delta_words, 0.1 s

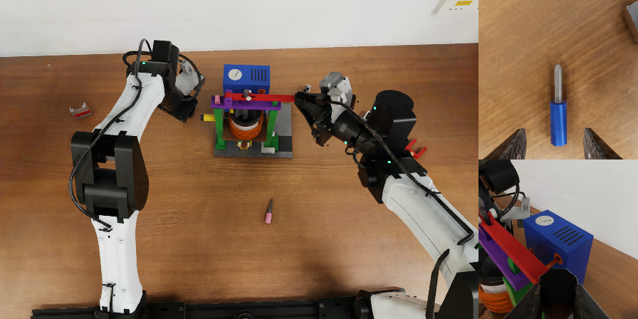R 137 549 353, -68 25 69, 71 -1 70, 22. L -148 750 447, 14 96 23, 85 1 -52, 42. Camera 787, 1 93 37, 100 -1 0

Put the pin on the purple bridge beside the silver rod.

R right 0 close 22 L right 1 down 13 near 2 tipnear 1 open 1
